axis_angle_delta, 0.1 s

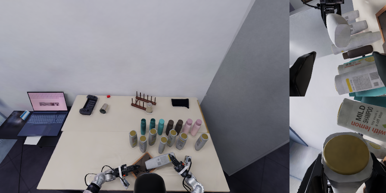R 269 -139 152, 75 62 23, 34 -7 -94, 36. L 221 60 127, 24 -97 -1, 31 9 -95, 75. Camera -43 44 1009, 69 -4 -72, -4 -100 2

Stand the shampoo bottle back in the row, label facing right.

right position: 0.8 -2.8 1.6; rotation: -0.94 -0.21 -0.27 11.2; gripper: 1.5
left position: -0.3 1.5 -0.3; rotation: 0.77 -0.31 0.56 0.6; gripper: 7.6
